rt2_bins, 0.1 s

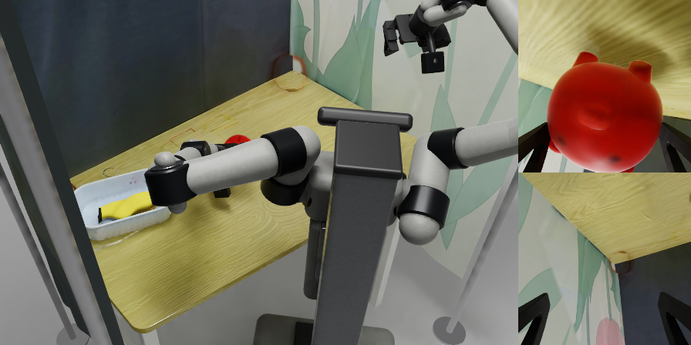R 309 -92 440, 47 17 -87, -34 94 1, 89. L 299 315 77, 74 -25 -62, 9 96 -28, 88. Base. Camera -797 81 1031, 73 11 -67, 14 -99 0

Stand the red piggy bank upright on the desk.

0 128 128 128 128 128 128 3 128 130 125 129 128 128 41 128 128 128
